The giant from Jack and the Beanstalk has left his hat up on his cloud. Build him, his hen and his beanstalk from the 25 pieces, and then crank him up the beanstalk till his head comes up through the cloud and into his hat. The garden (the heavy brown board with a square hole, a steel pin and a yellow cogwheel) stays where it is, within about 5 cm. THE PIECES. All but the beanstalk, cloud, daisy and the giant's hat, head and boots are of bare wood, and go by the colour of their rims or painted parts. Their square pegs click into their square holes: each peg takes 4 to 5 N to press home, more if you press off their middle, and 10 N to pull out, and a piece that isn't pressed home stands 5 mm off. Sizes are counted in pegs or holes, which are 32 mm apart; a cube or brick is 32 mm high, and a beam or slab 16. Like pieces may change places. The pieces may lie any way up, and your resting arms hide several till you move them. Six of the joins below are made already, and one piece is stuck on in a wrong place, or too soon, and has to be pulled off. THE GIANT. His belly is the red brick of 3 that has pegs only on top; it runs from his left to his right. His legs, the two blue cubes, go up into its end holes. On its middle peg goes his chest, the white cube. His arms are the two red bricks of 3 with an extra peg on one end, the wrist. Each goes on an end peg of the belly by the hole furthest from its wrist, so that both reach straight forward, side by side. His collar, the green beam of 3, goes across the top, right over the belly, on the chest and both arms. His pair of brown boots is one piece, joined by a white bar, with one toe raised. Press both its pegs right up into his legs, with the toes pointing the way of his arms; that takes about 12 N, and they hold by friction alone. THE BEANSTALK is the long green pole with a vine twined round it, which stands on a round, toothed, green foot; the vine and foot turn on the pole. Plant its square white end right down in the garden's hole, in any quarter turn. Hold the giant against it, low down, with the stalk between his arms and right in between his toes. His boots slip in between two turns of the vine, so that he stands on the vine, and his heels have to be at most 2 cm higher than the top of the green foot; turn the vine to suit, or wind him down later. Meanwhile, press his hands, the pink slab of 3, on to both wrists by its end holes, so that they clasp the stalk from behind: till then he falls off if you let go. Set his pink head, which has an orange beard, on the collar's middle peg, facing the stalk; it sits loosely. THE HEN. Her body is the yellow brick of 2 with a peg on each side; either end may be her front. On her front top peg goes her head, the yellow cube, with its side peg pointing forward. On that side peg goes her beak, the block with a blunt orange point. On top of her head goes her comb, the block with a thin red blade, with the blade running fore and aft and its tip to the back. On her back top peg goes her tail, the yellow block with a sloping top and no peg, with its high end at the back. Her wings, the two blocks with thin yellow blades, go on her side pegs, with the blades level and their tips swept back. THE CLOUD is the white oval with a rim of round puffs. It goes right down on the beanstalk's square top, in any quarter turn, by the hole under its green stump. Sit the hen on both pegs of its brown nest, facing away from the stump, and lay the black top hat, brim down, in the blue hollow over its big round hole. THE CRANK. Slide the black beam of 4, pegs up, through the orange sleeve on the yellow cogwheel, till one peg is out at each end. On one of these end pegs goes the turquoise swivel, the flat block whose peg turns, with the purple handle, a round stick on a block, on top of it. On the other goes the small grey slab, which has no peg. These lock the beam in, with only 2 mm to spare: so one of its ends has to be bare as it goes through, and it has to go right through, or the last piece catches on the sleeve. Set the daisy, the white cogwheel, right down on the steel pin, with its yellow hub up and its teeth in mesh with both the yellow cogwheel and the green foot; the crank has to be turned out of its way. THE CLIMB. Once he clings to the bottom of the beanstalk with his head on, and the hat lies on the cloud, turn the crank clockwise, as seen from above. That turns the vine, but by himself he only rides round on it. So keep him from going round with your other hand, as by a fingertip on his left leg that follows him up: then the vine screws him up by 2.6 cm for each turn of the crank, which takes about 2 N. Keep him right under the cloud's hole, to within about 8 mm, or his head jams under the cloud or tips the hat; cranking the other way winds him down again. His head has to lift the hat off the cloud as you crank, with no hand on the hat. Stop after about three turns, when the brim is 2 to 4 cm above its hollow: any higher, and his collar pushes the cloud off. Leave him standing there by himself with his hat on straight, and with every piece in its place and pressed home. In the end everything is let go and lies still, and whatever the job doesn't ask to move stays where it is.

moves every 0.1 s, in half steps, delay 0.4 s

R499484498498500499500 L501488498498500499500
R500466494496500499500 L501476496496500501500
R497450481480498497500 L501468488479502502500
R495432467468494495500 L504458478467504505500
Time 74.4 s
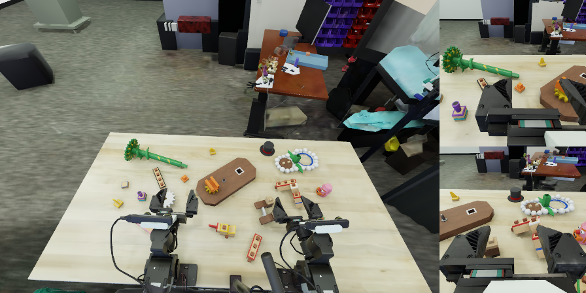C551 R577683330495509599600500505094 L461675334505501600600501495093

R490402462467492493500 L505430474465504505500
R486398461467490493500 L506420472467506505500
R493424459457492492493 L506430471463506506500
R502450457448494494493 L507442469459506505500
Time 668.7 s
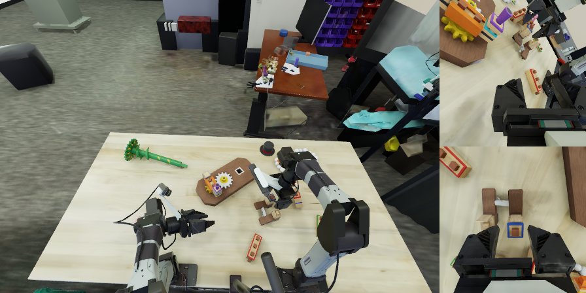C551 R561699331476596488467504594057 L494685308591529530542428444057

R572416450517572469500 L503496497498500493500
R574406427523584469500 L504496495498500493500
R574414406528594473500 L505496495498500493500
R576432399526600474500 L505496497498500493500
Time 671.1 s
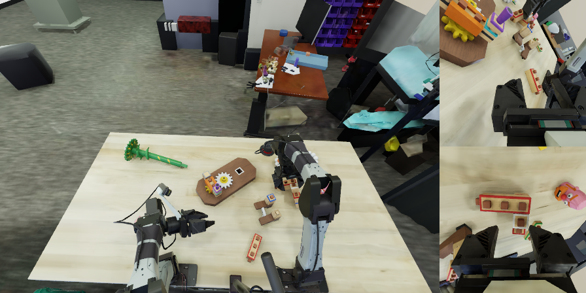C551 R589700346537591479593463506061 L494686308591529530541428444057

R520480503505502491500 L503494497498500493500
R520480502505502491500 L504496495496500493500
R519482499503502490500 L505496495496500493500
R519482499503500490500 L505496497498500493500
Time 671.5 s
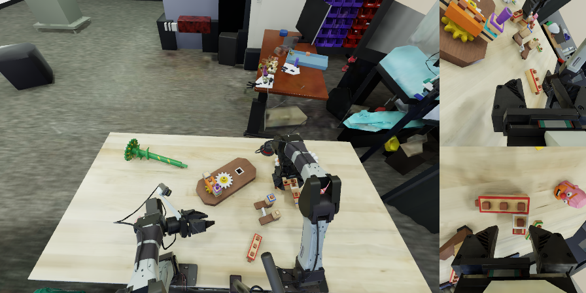C551 R589699347537591480593462503061 L494685308591529530542428444057

R521482500503500490500 L503496497498500493500
R521482500503500490500 L504496495496500493500
R519482499503500490500 L505496495496500493500
R519482499503500490500 L505496495498500493500
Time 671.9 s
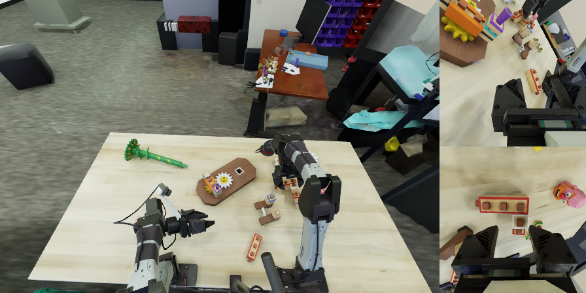C551 R589699347537591480593462503061 L494685308591529530542428444057

R519482499503500490500 L503496497498500493500
R519482499503500490500 L504496495498502493500
R521482500503500490500 L505496495496502493500
R517484499502502492500 L505496497498500493500
R513484499504502495500 L503494497498500493500
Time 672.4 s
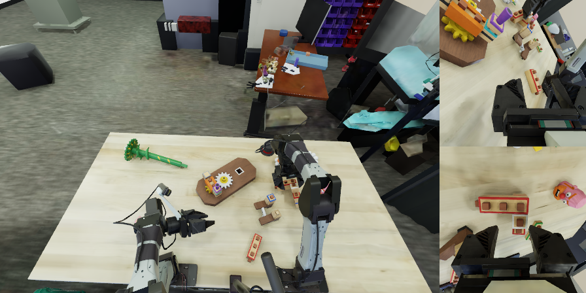C551 R589699347537591480593462503061 L494685308591529530542428444057

R511486499 L504494495498500493500
R509486498 L505496495496500493500
R509486498 L505494497498500493500
R509486498 L503494497496500493500
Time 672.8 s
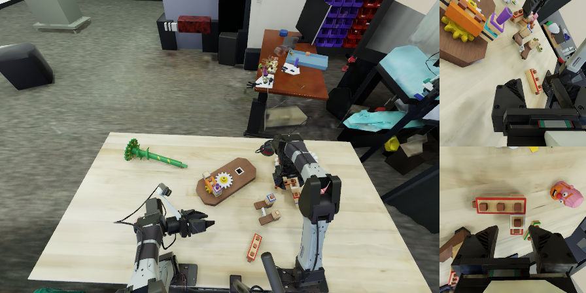C551 R590699347540590481592460503061 L494685308591529530542429444057

R509486498 L504496495496500493500
R509486498 L505496495496500493500
R509486498 L505494497498500493500
R507488498 L504496495498500493500
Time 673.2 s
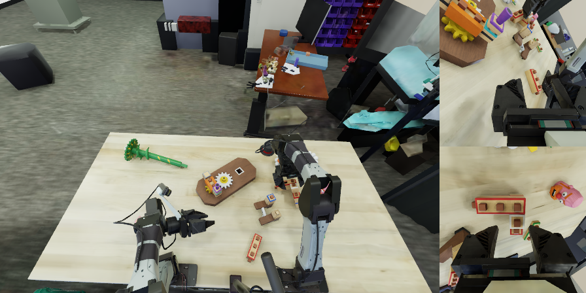C551 R590699347540590481592460503061 L494685308591529530542428444057

R503488497 L504496495496502493500
R501488498 L505496495496502493500
R503488497 L505496497498500493500
R503486497 L503492497498500493500
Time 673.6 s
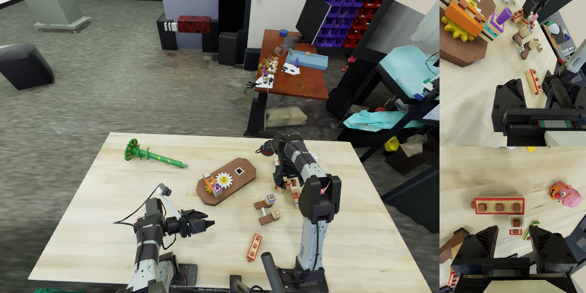C551 R591698347541589481591459503061 L494685308591529530542428444057

R505484497 L504492495498500493500
R505482497 L505494495496500493500
R505484495 L503494497498500493500
R506486493 L503494497498500493500
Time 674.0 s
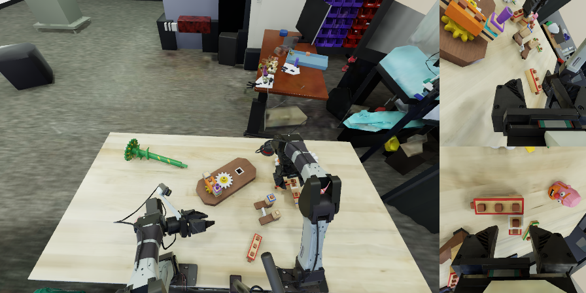C551 R591698347541589481591459503061 L494686308591529530541428444057

R505488491 L505494497498500493500
R505488491 L505494497498500493500
R505488491 L503494497498500493500
R505488491 L504496495496500493500
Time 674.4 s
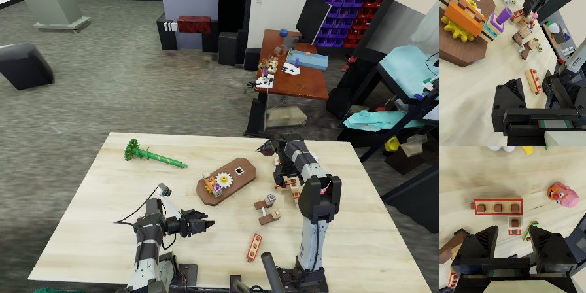C551 R591698348541589482591459502061 L494685308591529530542429444057

R505488491 L505496495496500493500
R505488491 L505496497498500493500
R503488490 L503496497498500493500
R503488490 L504496495496500493500
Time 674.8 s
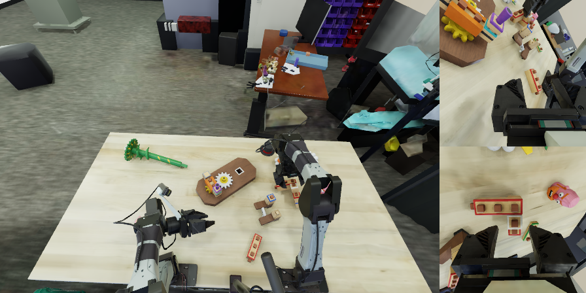C551 R591698348541589482591459502061 L494685308591529530542428444057

R500492492 L505496495496500493500
R500496492 L503496497498500493500
R500498492 L503496497498500493500
R500498492 L505496495496502493500
R500498492 L505496495498500493500
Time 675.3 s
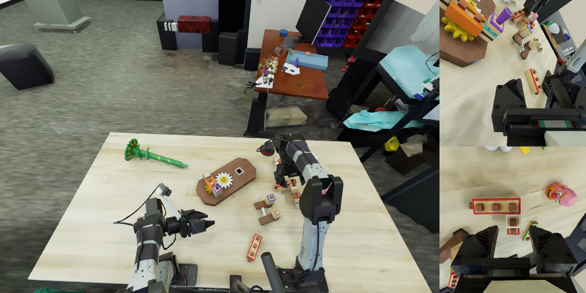C551 R591697348541590483591459501061 L494685308591529530542428444057

R500498492 L503496497498500493500
R500498492 L504496495498500493500
R500498492 L505496495496500493500
R500498492 L503496497498500493500
R500498492 L503496497498500493500
R500498492 L505496495496502493500
R500498492 L505496495498500493500
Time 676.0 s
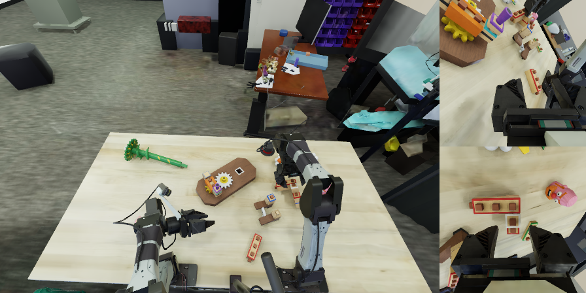C551 R591696348541590483591459501061 L494685308591529530542428444057

R500498492 L503496497498500493500
R500498492 L504496495498500493500
R500498492 L505496495496502493500
R500498492 L505496495498500493500
R498498491 L503496497498500493500
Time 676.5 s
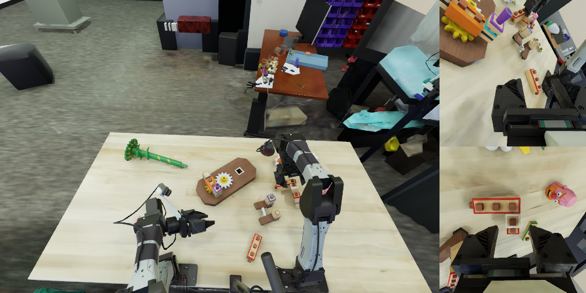C551 R591696348541590483591459502061 L494685308591529530542428444057

R498498491 L503496497498500493500
R504514501501500498500 L505496495496502493500
R507532510506500500500 L505496495496500493500
R514546508 L503496497498500493500
R518554511508500500500 L503496497498500493500
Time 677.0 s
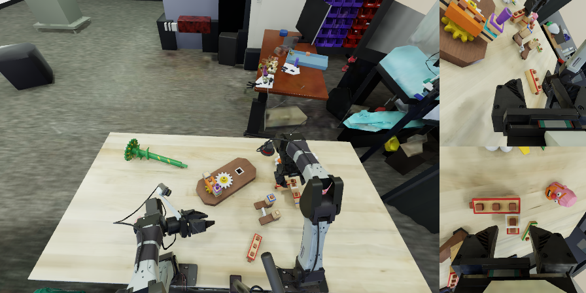C551 R591696348541590484591459502061 L494685308591529530542429444057

R514546533516500500500 L505496495496500493500
R510544546523500500500 L505496495498500493500
R507542550525500501500 L504496495498500493500
R506542545525500501500 L504496495496502493500
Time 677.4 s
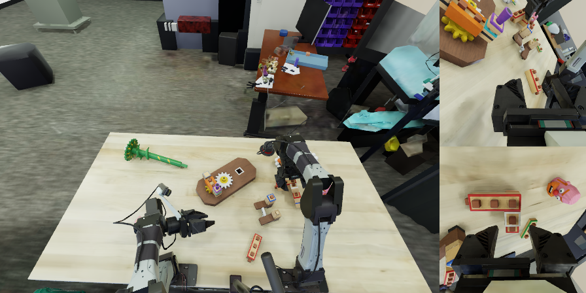C551 R593699344541588478591458504061 L494685308591529530542428444057

R507542543523500500500 L505498495496502493500
R505536549525500501500 L503496497496500493500
R503534549525500501500 L503494497498500493500
R504534545525500501500 L505494497498500493500
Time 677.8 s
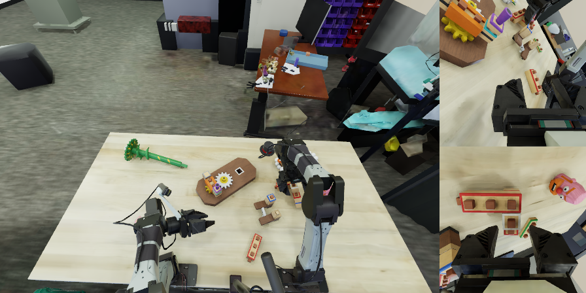C551 R595702341542587474591458505061 L494685308591529531542429444057

R505536541522500502500 L505494497498500493500
R505534543522500502500 L503494497498500493500
R503530549523500500500 L504494495498500493500
R499528549525500501500 L505494495498500493500
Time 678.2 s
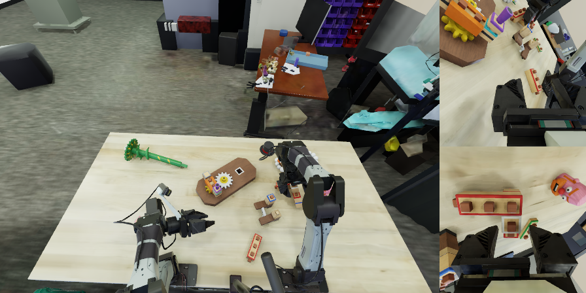C551 R596704340542587473591458506061 L494686308591529530541428444057

R498526551525500501500 L505494497498500493500
R496526551525500501500 L503494497498500493500
R498526551525500501500 L504496495498500493500
R498526551525500501500 L505496495498500493500
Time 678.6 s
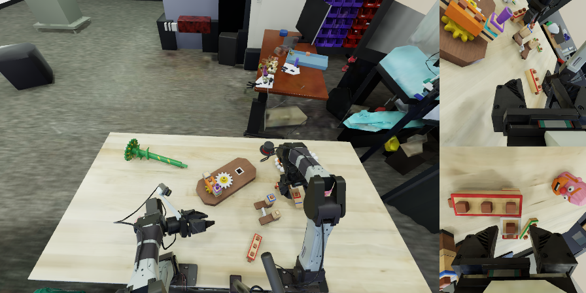C551 R597705338542587472591458506061 L494685308591529530541428444057

R496526551525500501500 L505496497498500493500
R496526551525500501500 L503496497498500493500
R498526551525500501500 L504496495496502493500
R498526551525500501500 L505496495496502493500
R498526551525500501500 L505496495496500493500
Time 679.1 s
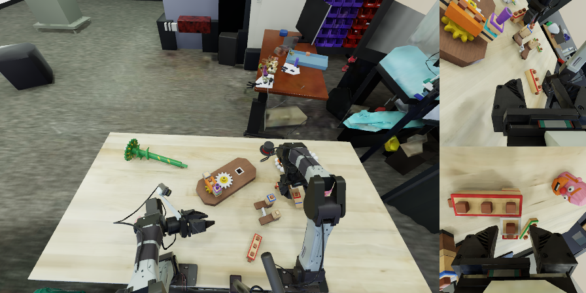C551 R597705338542587472591458506061 L494685308591529530542429444057

R496526551525500501500 L503494497498500493500
R496526551525500501500 L504494495498500493500
R497524549523500500500 L505494495496500493500
R497522549523500500500 L505494497498500493500
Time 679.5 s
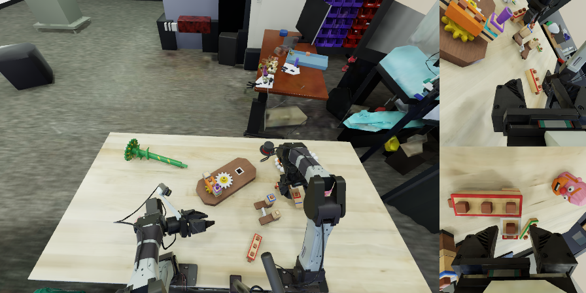C551 R597705338542587472591458506061 L494686308591529530541428444057

R497522547523500500500 L503494497498500493500
R497522547523500500500 L504496495496500493500
R497522547523500500500 L505496495496500493500
R497520547523500500500 L505496497498500493500
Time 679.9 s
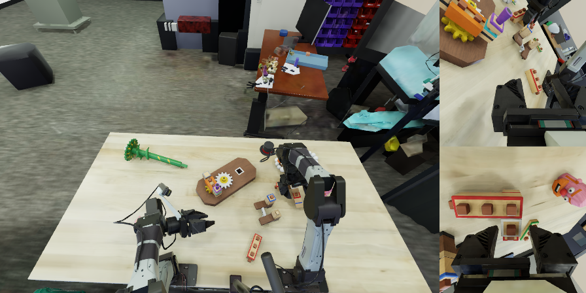C551 R597706339542587473591458506061 L494685308591529530542429444057

R497520547523500500500 L503496497498500493500
R498518545520500502500 L504496495496500493500
R497514541518500501500 L505496495496502493500
R497510534515500500500 L505496495498500493500
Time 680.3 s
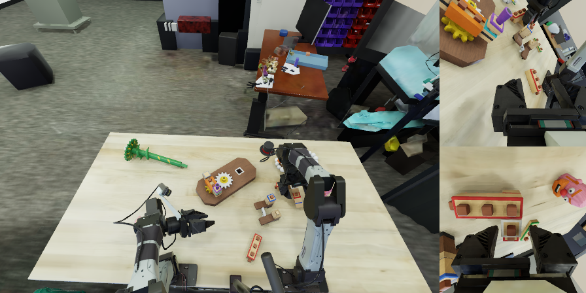C551 R597706339542587474591458506061 L494685308591529530542428444057

R498510529512500501500 L503496497498500493500
R499508527512500501500 L504496495498500493500
R499508527512500501500 L505496495496502493500
R496508528512500501500 L505496495498500493500
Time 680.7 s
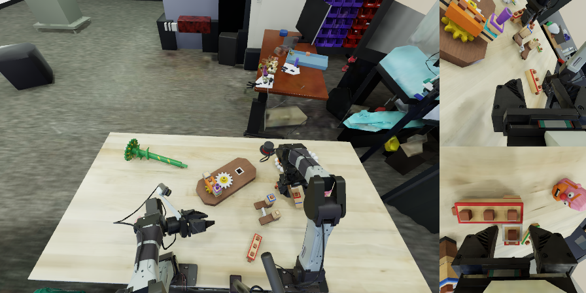C551 R597707341542588477591458504061 L494685308591529530542428444057

R497508526512500501500 L503496497498500493500
R496510528512500501500 L504496495498500493500
R497510526512500501500 L505496495496502493500
R497510526512500501500 L505496495496500493500
R497508526512500501500 L503496497498500493500
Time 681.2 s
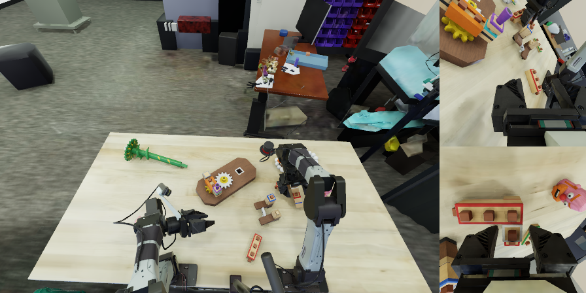C551 R597707341542588477591458504061 L494685308591529530542429444057

R497508526512500501500 L504496495498500493500
R497508526512500501500 L505496495496502493500
R497508526512500501500 L505496495498500493500
R497508526510500501500 L503496497498500493500
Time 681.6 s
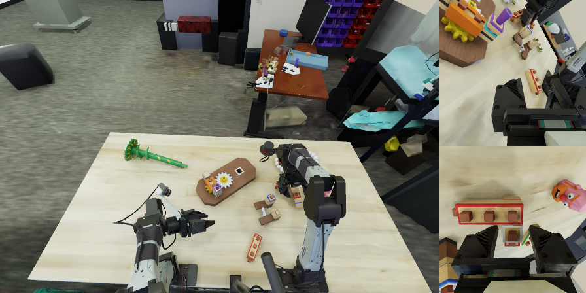C551 R597708341542588478591458504061 L494685308591529530542429444057

R497508524510500501500 L504496495498500493500
R498506522510500501500 L505496495496502493500
R498506520508500500500 L505496495496500493500
R499506518508500500500 L503496497498500493500
R499506518508500502500 L504496495498500493500
R499506518508500502500 L505496495496500493500
R498506516508500502500 L503496497498500493500
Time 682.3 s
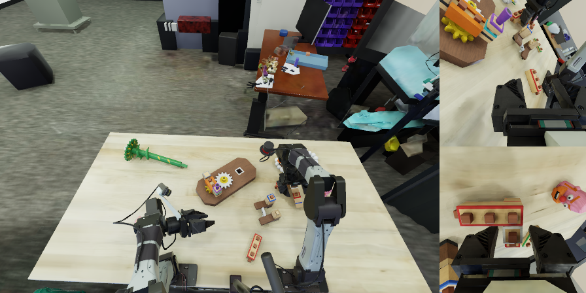C551 R597708342542588479591458503061 L494685308591529530542429444057

R495506517508500502500 L504496495498500493500
R496506515506500502500 L505496495496502493500
R498504516506500502500 L505496495498500493500
R498504516506500502500 L503496497498500493500
R498504516506500502500 L504496495498500493500
R495504517506500502500 L505496495496502493500
R497504518506500502500 L505496495498502493500
R498504516506500502500 L503496497498500493500
R498504516506500502500 L503496497498500493500
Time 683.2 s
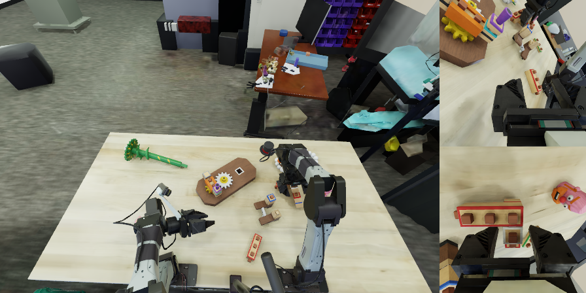C551 R597708343542589479591458503061 L494685308591529530542429444057

R498504516506500502500 L503496497498500493500
R496504515506500502500 L505496497498500493500
R498504516506500500500 L505496497498500493500
R498504516506500500500 L505496495498500493500
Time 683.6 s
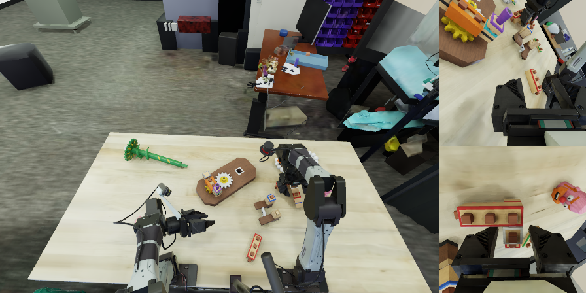C551 R597708343542589479591458503062 L494685308591529530542428444057

R498504514 L504496495496502493500
R499504512 L504496493496502493500
R499504510 L505496495496502493500
R501502511 L505492495498500493500
R500502508 L503492497500500494500
R500502506 L503492497498500493500
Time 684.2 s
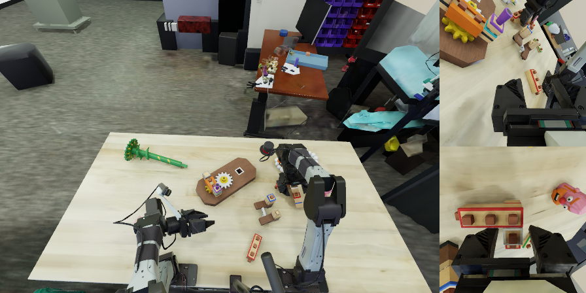C551 R597708343542589480591458503062 L494685308591529530542428444057

R500502506 L503494497498500493500
R500502506 L505494497498500493500
R500502506 L505494497498500493500
R500502506 L503494497498500493500
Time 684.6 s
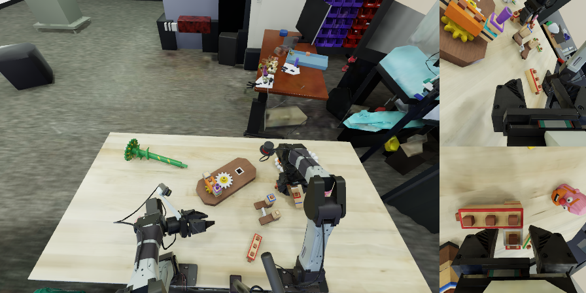C551 R597708344542589481591458502062 L494685308591529530541429444057

R500502506 L504494495496500493500
R501502504 L504494495496500493500
L503494497498500493500
L505494497498500493500
L503494497498500493500
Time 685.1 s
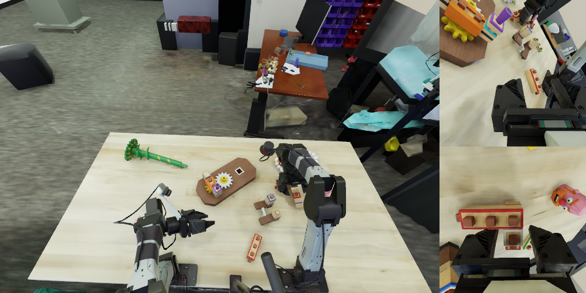C551 R597708344542589481591458502062 L494685308591529530541429444057

L503494497498500493500
L505494497496500493500
L503494497498500493500
L503494497498500493500
L505494497498500493500
L505494497498500493500
L503494497498500493500
L504496495496500493500
L505496495496500493500
L503496497498500493500
L503496497498500493500
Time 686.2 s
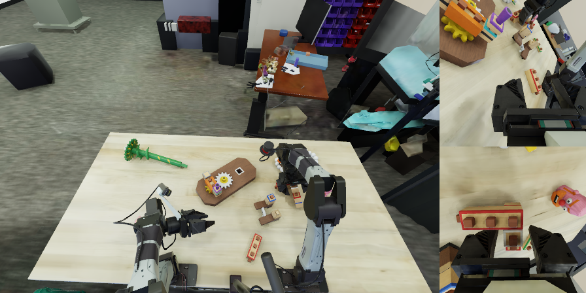C551 R597708344542589482591458502062 L494685308591529530542428444057

L505496495496500493500
L505496497498500493500
L503496497496500493500
L504496495496500493500
R500500500500500500460 L504496495496500493500
R500500500499500502460 L505496497498500493500
R500500500500500500460 L505496497498500493500
R498500499500500500470 L503496497498500493500
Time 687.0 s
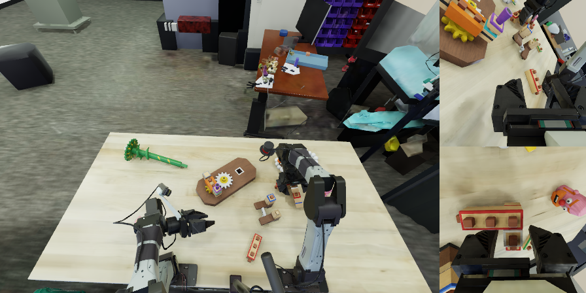C551 R597708345542589482591458502062 L494685308591529530542428444057

R498500499500500500470 L504496495496502493500
R500500500499500502470 L504496495496502493500
L505496495498500493500
L503492497498500493500
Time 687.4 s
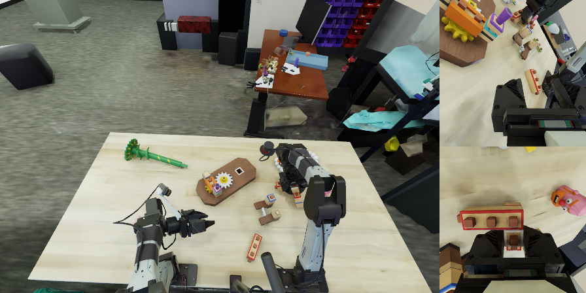C551 R597708345542589482591458502031 L494685308591529530542428444057

L503492497498500493500
L503494497496500493500
L505494497498500493500
L503494497498500493500
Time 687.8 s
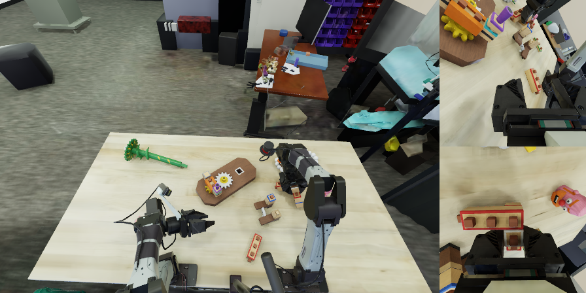C551 R597708345542589482591458502031 L494686308591529530541428444057

L503494497498500493500
L505494497496500493500
L503494497498500493500
L503494497498500493500
L505494497498500493500
L503494497498500493500
L503494497498500493500
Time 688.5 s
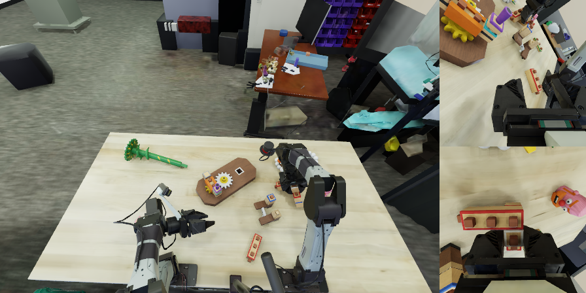C551 R597708345541589482591458501031 L494685308591529530541429444057

L505494497496500493500
L503494497498500493500
L503494497498500493500
L503494497496500493500
L503494497498500493500
L505494497498500493500
L503494497498500493500
L503494497496500493500
L503494497496500493500
L505494497498500493500
L505494497498500493500
L503494497498500493500
L503494497496500493500
L503494497496500493500
R500486500 L503494497498500493500
R502474501501500498490 L505494497498500493500
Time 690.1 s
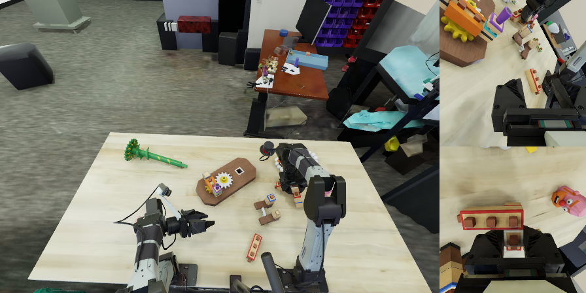C551 R597708345541589482591459502031 L494685308591529530541429444057

R484456498502498509490 L505494497498500493500
R467444491501498519490 L503494497496500493500
R434430490513490535490 L503496497496500493500
R407416493527482545490 L505496497496500493500
R384398476541470553490 L505494497498500493500
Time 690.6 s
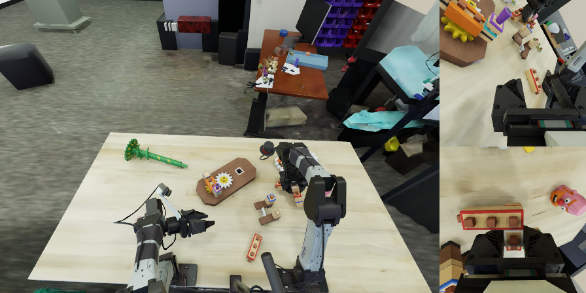C551 R596706345541590482591459502031 L494685308591529530541429444057

R368392459548460557490 L503494497498500493500
R370402445551452554490 L504494495498500493500
R378412445554450551490 L503496497498500493500
R407444460549456539490 L503494497498500493500
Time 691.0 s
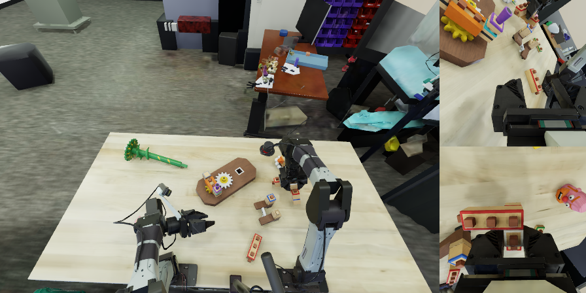C551 R589698345528595489596472503031 L494685308591529530541428444057

R429466472544464527490 L505494497498500493500
R453502491531476517490 L505494497498500493500
R466526503520484512490 L503494497498500493500
R476530512512490510490 L504496495498500493500
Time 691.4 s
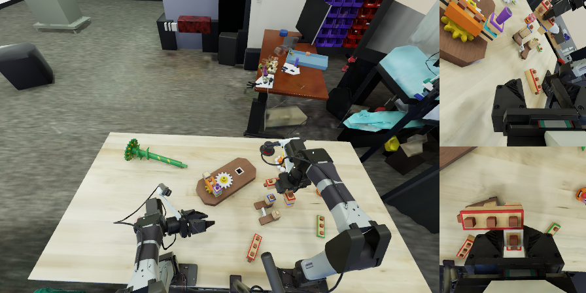C551 R573682333504599514598493519031 L494685308591529530541428444057

R481526515510494507490 L503496497498500493500
R480508521514494508490 L505496497498500493500
R481498524514496508490 L505496497498500493500
R481492524516496509490 L503496497498500493500
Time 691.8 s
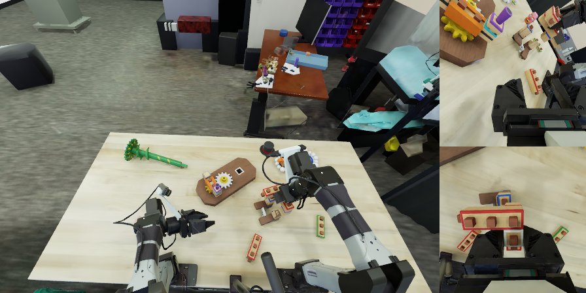C551 R569683325497598522596497529031 L494685308591529530542428444057

R481492524514496508490 L504496495496500493500
R481492522514496508490 L504496495496502493500
R480492521514496508490 L505496497498502493500
R480492521514496508490 L503496497498500493500
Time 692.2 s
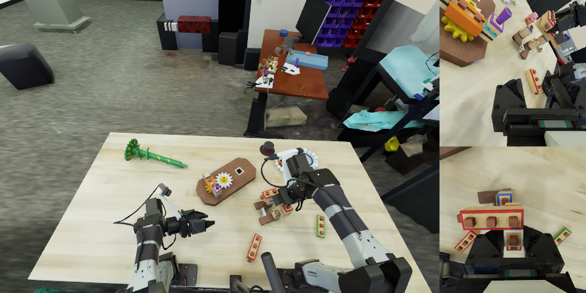C551 R569686325497598520595497530031 L494685308591529530542428444057

R481492522514496508490 L503494497498500493500
R481492522514496508490 L505494497498500493500
R481492522514496508490 L505494497498500493500
R482492520514496508490 L503494497498500493500
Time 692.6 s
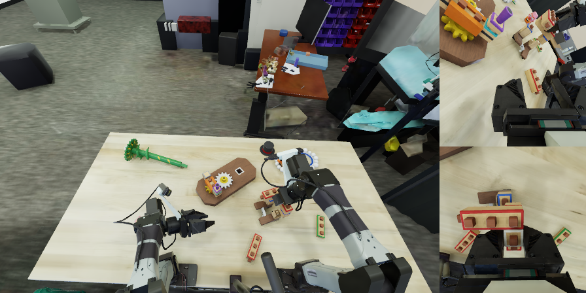C551 R568686325497598521595497530031 L494686308591529530541428444057

R480492519514496508490 L504494495498500493500
R483492518512498508490 L505494495498500493500
R485494517510498507490 L505494497498500493500
R486494515511498505490 L503494497498500493500
R486494515511498505490 L504496495496500493500
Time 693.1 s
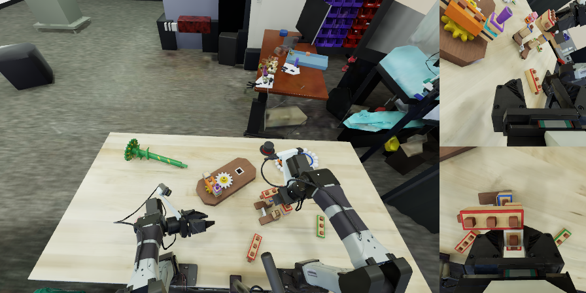C551 R568686325496598522595497531031 L494685308591529530541428444057

R487494515511498505490 L505496495498500493500
R488494513511498505490 L503496497498500493500
R488494513511498505490 L503496497498500493500
R488494513511498505490 L504496495496500493500
